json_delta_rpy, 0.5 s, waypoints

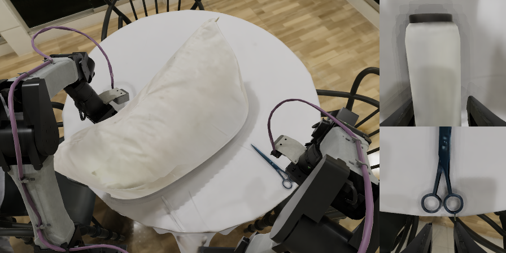R 219 -349 56, 0 0 -100, 71 -70 0, 19. L 374 183 22, -15 -29 -95, -63 -71 32, 44. Camera 1 -67 771, 45 1 -89, 2 -100 0

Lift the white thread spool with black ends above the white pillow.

{"right": {"position": {"x": -0.1, "y": 0.1, "z": 0.0}, "grip": 0.22}, "left": {"position": {"x": 3.2, "y": 1.0, "z": -2.0}, "rotation": {"roll": 0.4, "pitch": -1.0, "yaw": 1.2}, "grip": 0.34}}
